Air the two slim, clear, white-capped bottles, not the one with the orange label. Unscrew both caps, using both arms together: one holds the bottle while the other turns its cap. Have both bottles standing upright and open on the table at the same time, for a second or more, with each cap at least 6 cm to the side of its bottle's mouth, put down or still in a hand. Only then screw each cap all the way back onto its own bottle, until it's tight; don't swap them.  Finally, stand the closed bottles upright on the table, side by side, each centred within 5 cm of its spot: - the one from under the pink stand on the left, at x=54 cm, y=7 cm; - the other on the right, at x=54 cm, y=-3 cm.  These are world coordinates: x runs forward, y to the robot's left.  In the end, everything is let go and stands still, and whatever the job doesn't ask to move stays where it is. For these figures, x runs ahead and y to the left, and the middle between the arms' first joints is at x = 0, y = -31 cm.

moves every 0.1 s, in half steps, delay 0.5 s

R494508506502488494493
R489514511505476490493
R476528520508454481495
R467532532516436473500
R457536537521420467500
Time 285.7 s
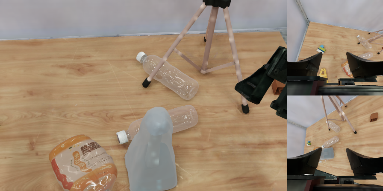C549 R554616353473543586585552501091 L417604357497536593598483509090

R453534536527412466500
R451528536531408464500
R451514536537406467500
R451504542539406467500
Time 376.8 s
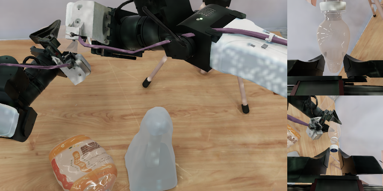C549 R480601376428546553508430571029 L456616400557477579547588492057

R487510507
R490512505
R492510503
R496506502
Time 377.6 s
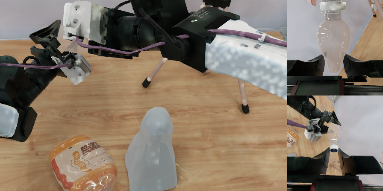C549 R478602377428544553508430570029 L456616400557477579547588492057

R502504498
R502504498
hold
hold
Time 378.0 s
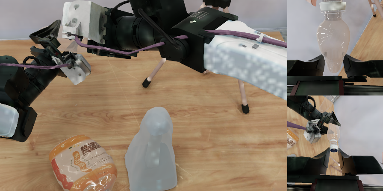C549 R477602378427544553509430571029 L456616400557477579547588492057

hold
R498504502
R494506504
R492506505
R489504507
R487496509
R485488509
R481490511 L502496498
R481496513 L502494498
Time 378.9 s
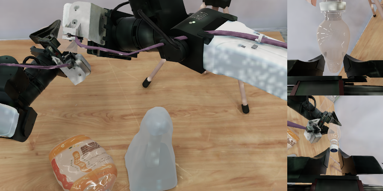C549 R477603378427544553509430571029 L456616400557477579547588492057

R483502511 L502494498
R487506511 L502494498
R491500507 L500494500
R492498505 L500492498
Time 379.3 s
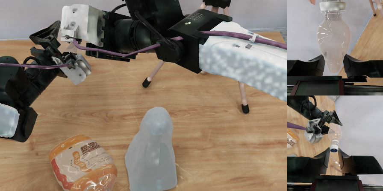C549 R476604379428545552508431572029 L455617401556478580547588491057

R492498505 L500492498
R494498506 L500492498
R494498506 L500492498
R494498504 L500492498
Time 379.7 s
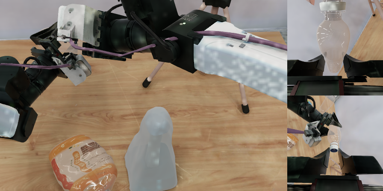C549 R475605380427544552508430571029 L455618401557478580547588491057

R496500502 L502492498
L506492496
L506492496
L506492496
L506492496
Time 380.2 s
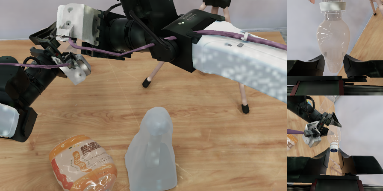C549 R474605380427544552509430571029 L455618401556478580547588491057

L506492496
L506494496
L506494496
L506492496
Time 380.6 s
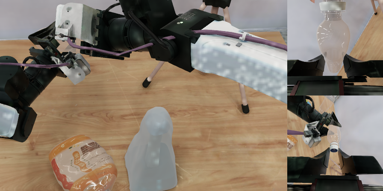C549 R474605380427544553509430571029 L454618401555478581547588491057

L506492496
L506494496
L506494496
L506494496
L506494496
L504494496
L506494496
L504494496
R500500502475514518490 L504494496
R498498504449528536490 L504494496
R498498506417548560490 L504494498
R499500508394560578490 L504498498
R501502508379568591490 L504498498
R498502504370572600490 L506498498
R502504504366574602490 L504500498
R504504504366576602490
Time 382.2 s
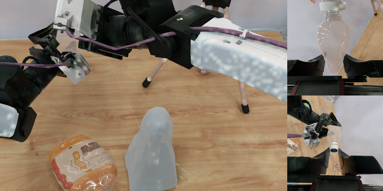C549 R474604380428545553519440577029 L454617401555478580547588491057

R502502504366576602490
R502504504364576602490 L496500502
R502504504387564584490 L496500502
R502502504413550567490 L496498502
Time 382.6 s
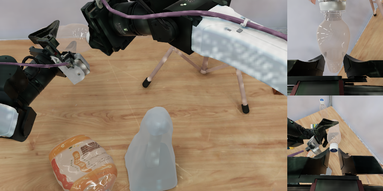C549 R474604381427544553559500581029 L455617401556478580547588491057

R504498502434540551490 L496494500
R506496502444534544490 L498492500
R506494502449532542490 L498490500
R508494503451532540490 L498488498
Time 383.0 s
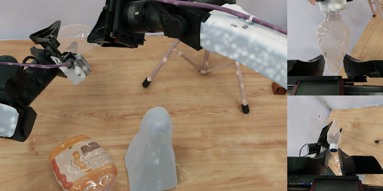C549 R474605381427544552565567535029 L455617401557479579547588490057

R508494501451532540490 L500488498
R500500500500500500490 L500488498
R500500500500500500490 L500488498
R500500500506496496490 L500488498
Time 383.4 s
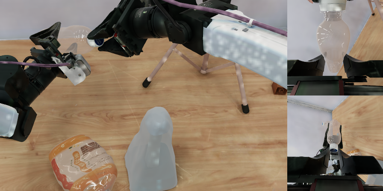C549 R474606382427544552551586498029 L455618401557480580546588489057

R502504500 L500496500
R502504502 L502498500
R502506502 L502496498
R502506502490506505490
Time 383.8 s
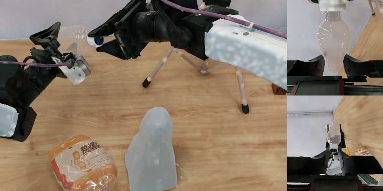C549 R474606382427544552541590482029 L455618401556479580546588490057

R502506500479512514490
R502508500468518522490
R504508500458524529490
R504508500462522525490
R504506500470518520490 L502494498
R504504498481512515490 L502492498
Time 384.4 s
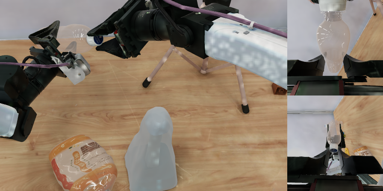C549 R474606382426543552541590483029 L455617401556479580547588491057

R504504498485510511490 L502492498
R504504498489508509490 L502492498
R506504498491506507490 L502492498
R506504498491506507490 L504492498
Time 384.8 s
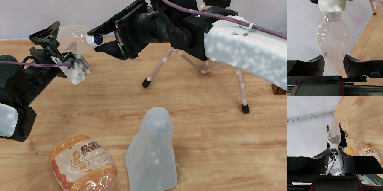C549 R474606382427544552533590471029 L455618401556479580547588490057

R506504498494506506490 L504492496
R506504498494506506519 L504492498
R506504498494506506519 L504492498
R521494488494506506518 L504492498
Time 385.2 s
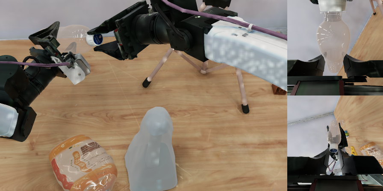C549 R474606382427544552530589467029 L454618401556479580547588490057

R540482477 L487512507494496500490
R561472465508496495500 L462534521485486491490
R580462456519492485500 L450540526481480483490
R583454458538480473500 L431558539471470464490
